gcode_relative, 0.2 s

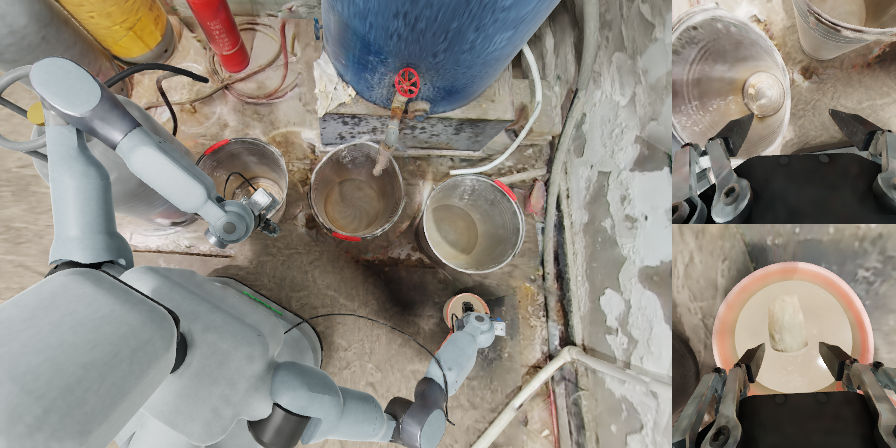R 356 -685 67, 16 -20 -97, -90 -43 -6, 71. L 298 107 370, 24 10 -96, -24 -96 -16, 101. Camera 225 -186 1325, 16 9 -98, 49 -87 0

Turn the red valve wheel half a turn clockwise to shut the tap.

T1 G91 G1 X-7.0 Y10.8 Z39.1 A0.0 B0.0 C0.0 S72.2
T2 G91 G1 X0.0 Y0.0 Z0.0 A0.0 B0.0 C0.0 S101.4
